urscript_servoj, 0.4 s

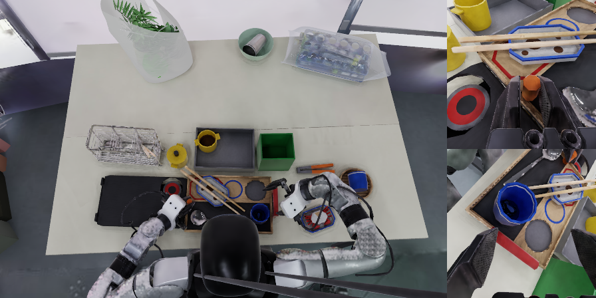R joints -32 -93 36 -10 31 -39 62, 198 -135 127, -2 71 -70, 75 48 46, 76. L joints 19 63 -3 -42 -44 21 -13, 218 112 62, 62 -61 -50, -70 -71 0, 16. Camera -26 20 1103, 37 -1 -93, -3 -100 0
servoj([-0.5669, -1.6158, 0.6283, -0.1732, 0.5459, -0.6728, 1.0862]) # right
rq_move(19) # right
servoj([0.3238, 1.0921, -0.0498, -0.7317, -0.7651, 0.3631, -0.2188]) # left
rq_move(204) # left

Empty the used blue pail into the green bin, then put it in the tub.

servoj([-0.1675, -1.6456, 0.3027, -0.2193, 0.7857, -0.4945, 1.1234]) # right
rq_move(222) # left
